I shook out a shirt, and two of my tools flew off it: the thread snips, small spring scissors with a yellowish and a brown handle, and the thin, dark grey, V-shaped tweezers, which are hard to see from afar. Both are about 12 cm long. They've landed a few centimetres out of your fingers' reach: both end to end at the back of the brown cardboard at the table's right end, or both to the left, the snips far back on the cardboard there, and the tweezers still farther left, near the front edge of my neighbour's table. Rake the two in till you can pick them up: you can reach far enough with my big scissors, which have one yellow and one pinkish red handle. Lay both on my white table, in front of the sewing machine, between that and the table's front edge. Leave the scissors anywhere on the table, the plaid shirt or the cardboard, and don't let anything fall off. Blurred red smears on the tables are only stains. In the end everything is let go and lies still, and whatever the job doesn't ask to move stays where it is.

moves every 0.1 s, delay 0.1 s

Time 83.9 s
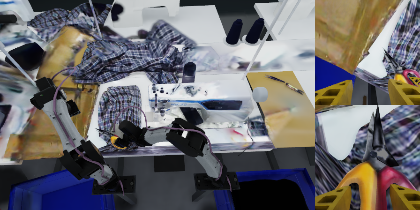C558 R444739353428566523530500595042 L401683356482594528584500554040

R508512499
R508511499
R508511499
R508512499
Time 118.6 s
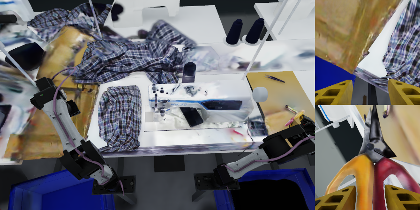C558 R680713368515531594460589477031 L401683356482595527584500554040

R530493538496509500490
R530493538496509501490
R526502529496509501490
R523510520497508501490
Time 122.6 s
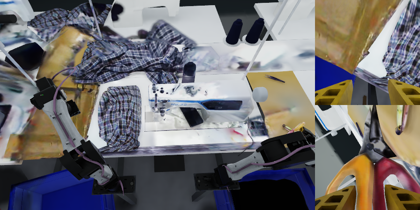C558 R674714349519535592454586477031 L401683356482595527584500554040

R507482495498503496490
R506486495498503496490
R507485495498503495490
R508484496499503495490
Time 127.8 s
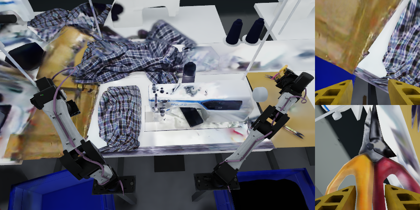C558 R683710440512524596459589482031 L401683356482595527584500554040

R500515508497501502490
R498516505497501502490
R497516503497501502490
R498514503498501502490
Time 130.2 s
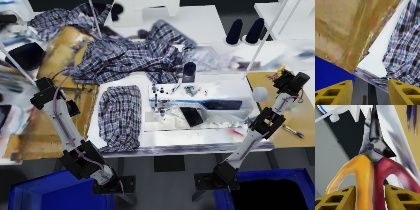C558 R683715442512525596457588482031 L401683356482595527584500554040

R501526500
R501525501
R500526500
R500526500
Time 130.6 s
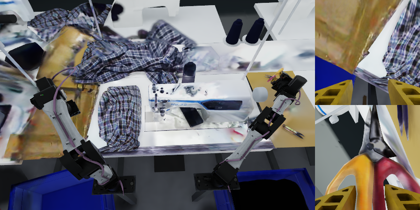C558 R684720443513523596456589484031 L401683356482595527584500554040

R500528499
R499530499
R497531496497499502490
R496530492496499501490
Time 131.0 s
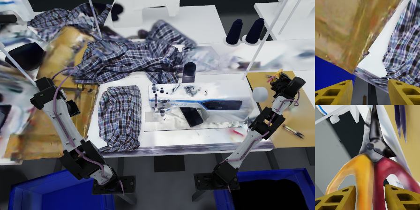C558 R684722443513522597457589485031 L401683356482595527584500554040

R492525484494499499490
R488514479494498496490
R484505467491498497490
R483505459490498497490
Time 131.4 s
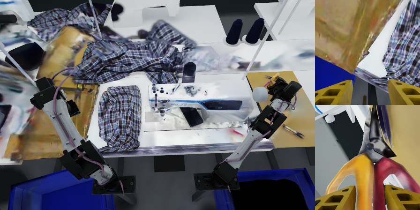C558 R681728440512525596460590482031 L401683356482595527584500554040

R484506453491498498490
R485506451493499499490
R484507452495499499490
R482507452495499500490
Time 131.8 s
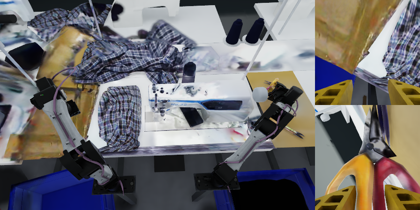C558 R676728427512530595464590476031 L401683356482595527584500554040

R481507453496499501490
R480507453497499502490
R480507452497499503490
R480506452497499503490
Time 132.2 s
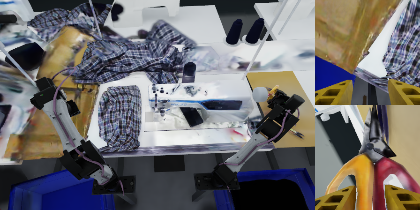C558 R671728413513530594466591475031 L401683356482595527584500554040

R479507452497499503490
R478507452497499503490
R477507453498498503490
R477507453498498503490
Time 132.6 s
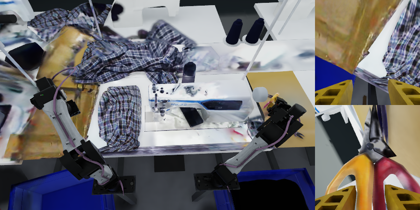C558 R666727398514531594466591476031 L401683356482595527584500554040

R476507453498498503490
R475507453497498504490
R475507453497498504490
R474508454498498504490
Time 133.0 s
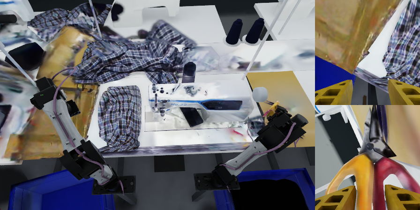C558 R663727386514530594466591476031 L401683356482595527584500554040

R475508458498497504490
R475508463498497504490
R477508470498497504490
R477508474498497505490
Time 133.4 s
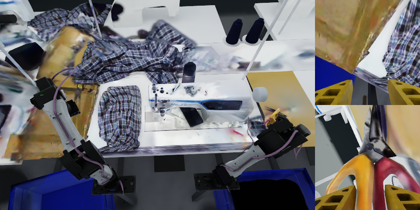C558 R659727373515530594467591476031 L401683356482595527584500554040

R480505481498497505490
R483502486498497505490
R485498491498498505490
R486494494499498505490
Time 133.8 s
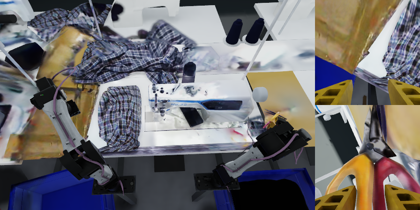C558 R658727370514531594466591475031 L401683356482595527584500554040

R488491496499498504490
R490489497499498504490
R492487498499498504490
R494485499500498503490
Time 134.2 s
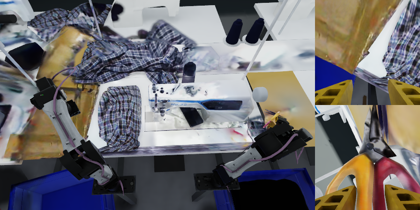C558 R657725369514532594465590474031 L401683356482595527584500554040

R495478500500498502490
R495473501500498502490
R496468501500498502490
R495465501500498502490
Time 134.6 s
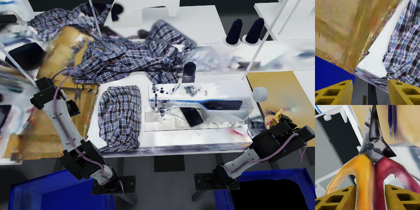C558 R659718370514532594465590475031 L401683356482595527584500554040

R493477500499498503490
R491489498499498504490
R490499497499498505490
R489502497499498505490
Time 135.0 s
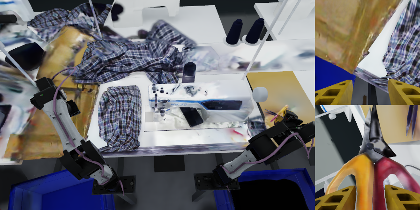C558 R660712370514531594466591475031 L401683356482595527584500554040

R490500498499498504490
R490499499499498503490
R491498499500498502490
R493497499
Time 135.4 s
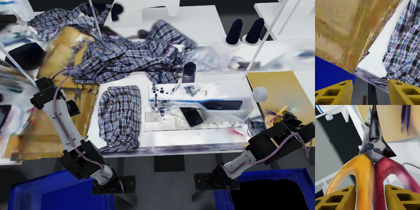C558 R658712370513533593463589474031 L401683356482595527584500554040

R495499499
R496502499
R497504499
R498504499
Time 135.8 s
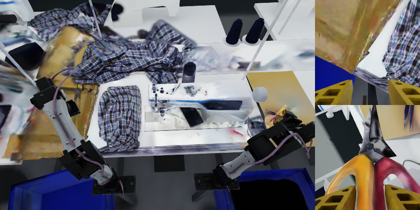C558 R657711370512532594464589474031 L401683356482595527584500554040

R499502500
hold
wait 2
R507504508496498494490
R514508515492495487490
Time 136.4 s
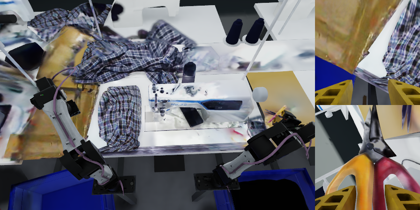C558 R657712370511533594464589473031 L401683356482595527584500554040

R522511522488494482490
R526515527486493479490
R525522525484494480490
R525526523483494480490
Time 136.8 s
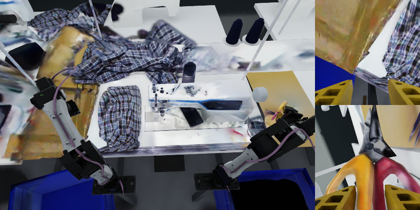C558 R663712377510539592485592463031 L401683356482595527584500554040

R526526522483494480490
R526525523482494479490
R525525523482494479490
R525525523482494478490
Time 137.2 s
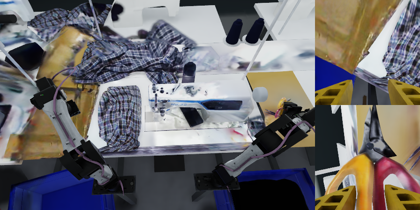C558 R669715384512548587505587451031 L401683356482595527584500554040

R525525522483494478490
R526526521482494478490
R527525521482494479490
R527525522482494478490
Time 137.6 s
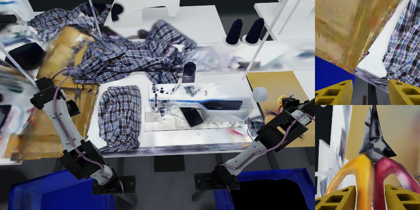C558 R676719391517556581528576441031 L401683356482595527584500554040

R526525522482494478490
R526526522482494478490
R526526521482494479490
R526526521482494478490
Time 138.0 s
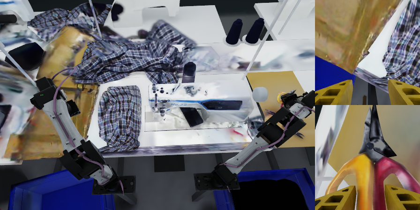C558 R683722399523563574548559435031 L401683356482595527584500554040

R526525520482494478490
R526525521482494478490
R526525521482494478490
R526526520482495478490
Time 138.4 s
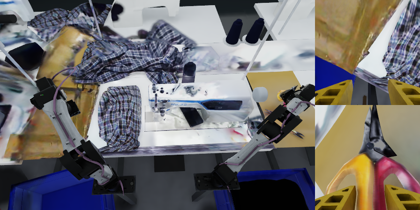C558 R691725407532566568565537434031 L401683356482595527584500554040

R525527520482495479490
R524527519482495479490
R517524511486497485490
R511528504489499490490
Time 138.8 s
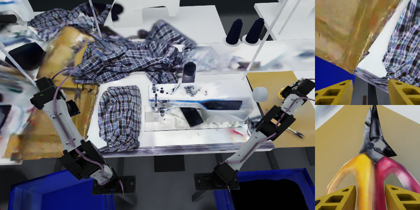C558 R698729415542567562577510437031 L401683356482595527584500554040

R507530499491501495490
R508530501494502495490
R507527502496502497490
R506524502497502497490
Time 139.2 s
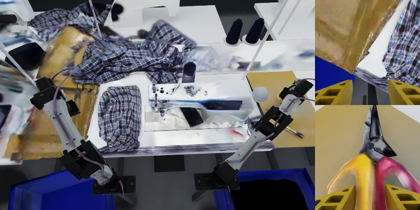C558 R699734415543570558578504437031 L401683356482595527584500554040

R506521503499502497490
R505521504499502497490
R505522503499503498490
R504525502499503499490
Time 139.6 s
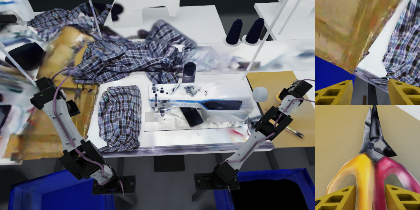C558 R699735415544569558578503438031 L401683356482595527584500554040

R503528502498503499490
R502529502498503499490
R502526502498503499490
R502523502
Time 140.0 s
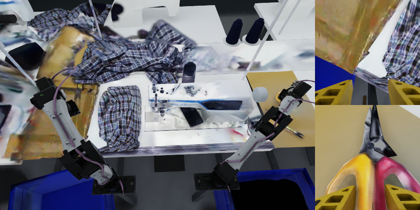C558 R699737415544569558578503438031 L401683356482595527584500554040

R503520502
R503519502
R503520501
R502519501
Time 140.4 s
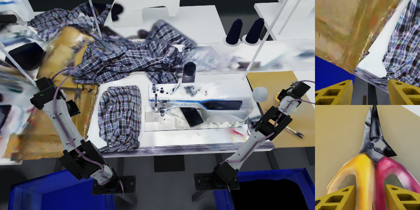C558 R700739415545568557578501437031 L401683356482595527584500554040

R501513500
R501503500
hold
hold
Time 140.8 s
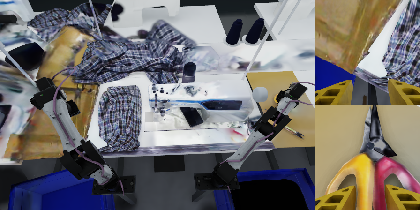C558 R700742416546569557578500437031 L401683356482595527584500554040

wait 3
R499501499500500501514
R499501499500500501508
R499501499500500501507
hold
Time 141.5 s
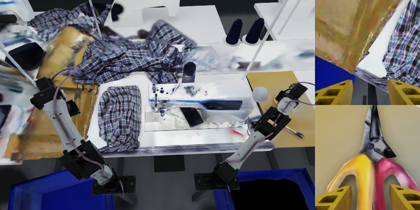C558 R700742416546569556577501436040 L401683356482595527584500554040

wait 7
R501491499500500499500
R501481500501500498500
R502472501502500497500
R502463501504500496500
R503454502505499495500
R504445503506499494500
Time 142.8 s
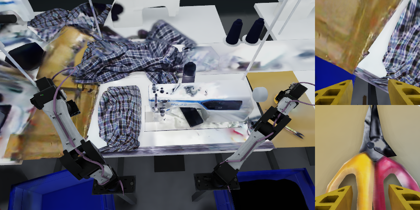C558 R700742415546569556577501436039 L401683356482595527584500554040

R506437505507500492500
R506434506508500492500
R505437500508504494500
R505441494508508497500
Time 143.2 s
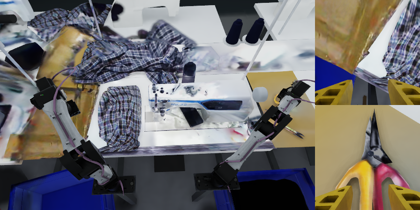C558 R700735416547567558577501436039 L401683356482595527584500554040

R502451484508514502500
R501464477507518507500
R499475472506522510500
R500480471506523511500
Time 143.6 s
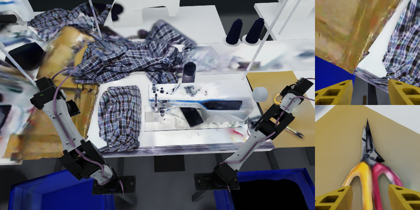C558 R698728411551567554567509426039 L401683356482595527584500554040

R499482469505524512500
R500480468506525512500
R502479466506525512500
R502479464505526512500
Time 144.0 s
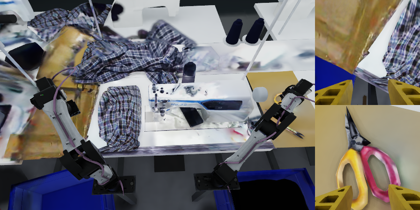C558 R695730403550575544547519414039 L401683356482595527584500554040

R502480464505526512500
R500482464504526512500
R498484463504526513500
R497485463504525513500
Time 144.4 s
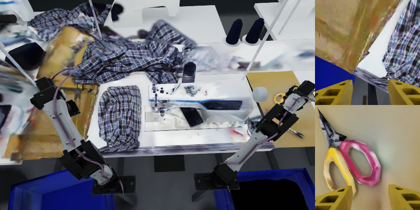C558 R695730394549580535525525407039 L401683356482595527584500554040

R497485463504525513500
R497484463503525513500
R496484463503525513500
R497482464503525512500
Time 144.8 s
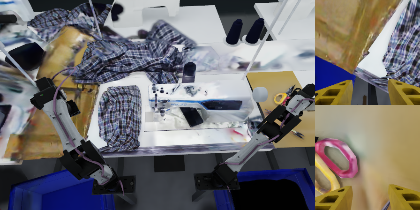C558 R692733384542587525499528404039 L401683356482595527584500554040

R498480465504525511500
R498478466504525511500
R497479467504525512500
R496479468504525512500
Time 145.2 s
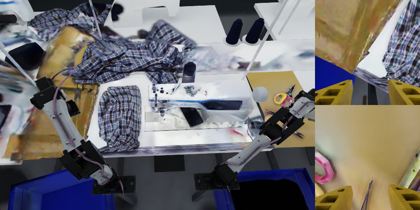C558 R690734374534593517472527408039 L401683356482595527584500554040

R497482478504518509500
R494489478503516509500
R494492480502515509500
R494493480502514509500
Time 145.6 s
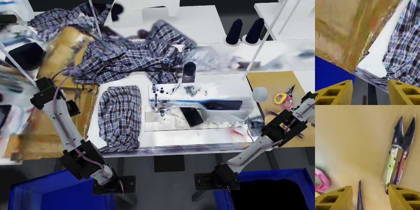C558 R689732368528595513452525416039 L401683356482595527584500554040

R497491485502511507500
R498493486501509506500
R498495488501508506500
R497498488501508506500
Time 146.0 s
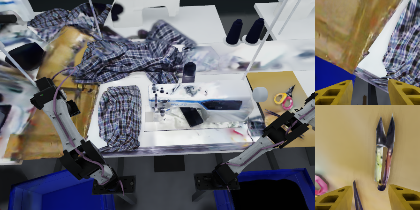C558 R688730364523597513442524422039 L401683356482595527584500554040

R497502486500508507500
R497503486500508507500
R497503486500508507500
R498503489500506506500
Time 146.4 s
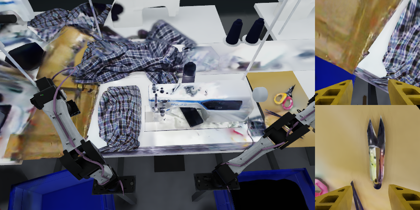C558 R687729361520597512436522427039 L401683356482595527584500554040

R498502492499504504500
R499502495499502503500
R499501496
R500501496
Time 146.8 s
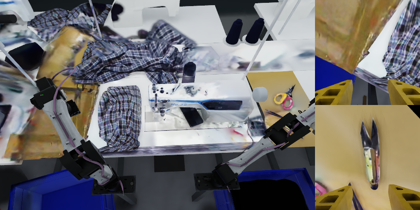C558 R687730360518598512433521429039 L401683356482595527584500554040

R500502496
R500502496
R499502496
R500500498
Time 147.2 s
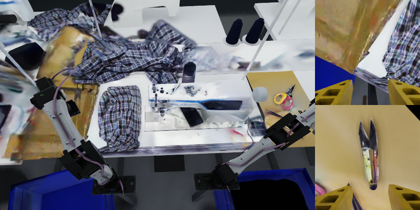C558 R686730359516598511432519429039 L401683356482595527584500554040

hold
hold
hold
hold
